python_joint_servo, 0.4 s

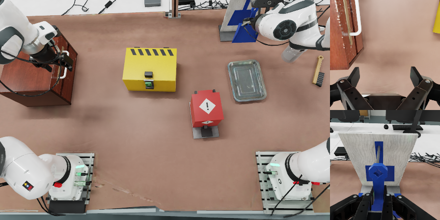R joints 7 20 -2 -112 -111 176 115, 709 -403 218, 76 -2 -65, -2 -100 0, 21. L joints -38 -29 30 -142 15 114 -18, 404 484 303, 0 0 -100, -1 -100 0, 88. Camera -39 5 1038, 32 4 -95, -1 -100 -5
right.servo_j([0.126, 0.349, -0.034, -1.958, -1.934, 3.064, 2.013])
right.gripper.move(0.021)
left.servo_j([-0.665, -0.498, 0.522, -2.477, 0.256, 1.994, -0.322])
left.gripper.move(0.088)

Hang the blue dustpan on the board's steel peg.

right.servo_j([0.126, 0.424, -0.043, -1.878, -1.864, 3.095, 1.927])
right.gripper.move(0.000)
